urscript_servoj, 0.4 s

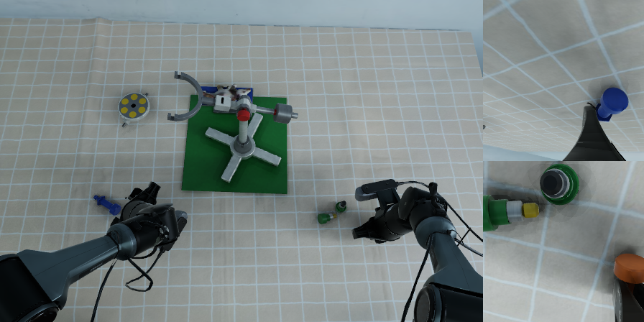R joints -11 95 -46 8 45 -31, 260 -335 17, 3 8 -100, 25 -96 -7, 3. L joints -44 102 -53 43 61 45, 286 204 50, 33 51 -80, -88 47 -7, 45. Camera 32 -47 927, 40 1 -92, 3 -100 0
servoj([-0.1855, 1.6509, -0.8055, 0.1349, 0.7791, -0.5387]) # right
rq_move(246) # right
servoj([-0.7739, 1.7778, -0.9299, 0.7481, 1.0721, 0.7844]) # left
rq_move(141) # left

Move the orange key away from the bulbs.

rq_move(255) # right
servoj([-0.7719, 1.7998, -0.9104, 0.7770, 1.0937, 0.8123]) # left
rq_move(139) # left
